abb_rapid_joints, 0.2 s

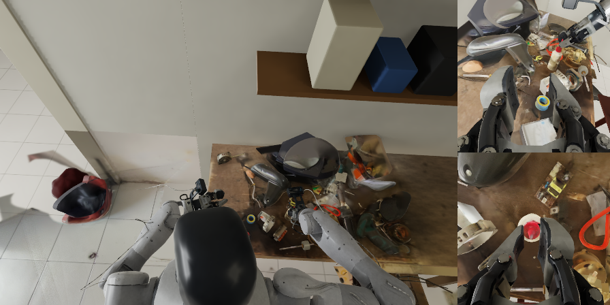R joints -47 12 29 -128 0 22 38, 383 -373 131, 58 6 -81, 14 -99 2, 15. L joints 78 -67 -56 -99 42 -35 -14, 410 -45 206, 30 -95 4, -93 -29 25, 35. Camera -89 -23 1294, 56 -3 -83, -2 -100 3
T_ROB_R: MoveAbsJ [-47.1,12.1,29.3,-128.4,0.1,22.3,38.0], vmax, fine, tool0;
T_ROB_R: g_MoveTo 15.1;
T_ROB_L: MoveAbsJ [77.9,-67.4,-56.1,-99.3,41.8,-35.3,-13.9], vmax, fine, tool0;
T_ROB_L: g_MoveTo 35.0;

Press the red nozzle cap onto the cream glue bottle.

T_ROB_R: MoveAbsJ [-48.2,11.3,27.7,-127.8,-0.9,22.5,35.7], vmax, fine, tool0;
T_ROB_R: g_MoveTo 8.1;
T_ROB_L: g_MoveTo 36.4;
